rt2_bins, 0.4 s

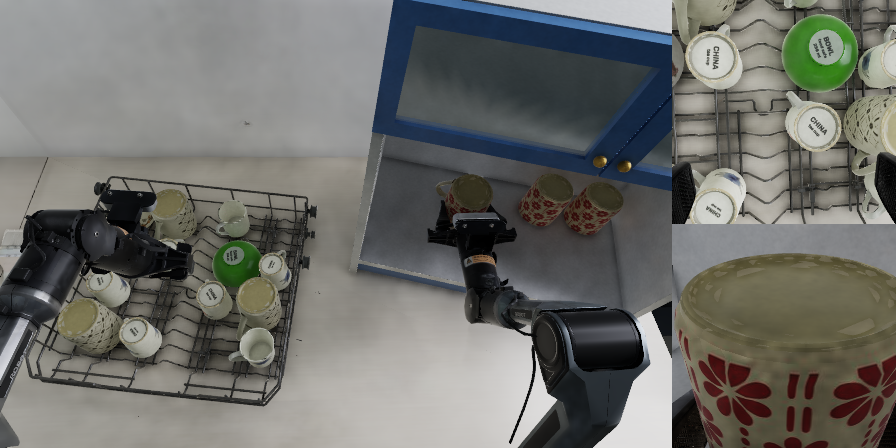R 468 -320 166, 99 -8 -14, -7 -99 8, 81. L 337 241 224, 29 -12 -95, -16 -98 8, 99. Camera 11 -2 871, 52 -7 -85, -6 -100 4

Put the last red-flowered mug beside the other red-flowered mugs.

0 140 92 122 139 128 93 91 113 166 122 131 132 186 0
